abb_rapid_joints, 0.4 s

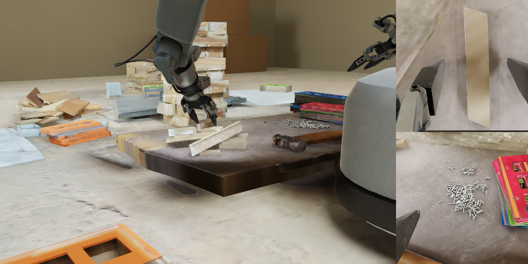R joints -115 72 27 123 11 -15 3, 292 -209 183, 79 12 -60, 16 -99 2, 101. L joints 12 -66 64 -37 -49 -1 32, 589 103 18, 30 -57 -77, -88 -47 0, 60. Camera -371 772 260, 81 -54 -23, -55 -83 -1
T_ROB_R: MoveAbsJ [-114.8,71.6,26.6,122.8,11.1,-14.9,3.4], vmax, fine, tool0;
T_ROB_R: g_MoveTo 101.4;
T_ROB_L: MoveAbsJ [11.9,-65.6,63.9,-37.2,-48.8,-0.6,31.9], vmax, fine, tool0;
T_ROB_L: g_MoveTo 60.2;

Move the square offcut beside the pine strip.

T_ROB_L: MoveAbsJ [9.6,-59.7,64.0,-47.5,-49.2,6.3,31.3], vmax, fine, tool0;
T_ROB_L: g_MoveTo 70.0;
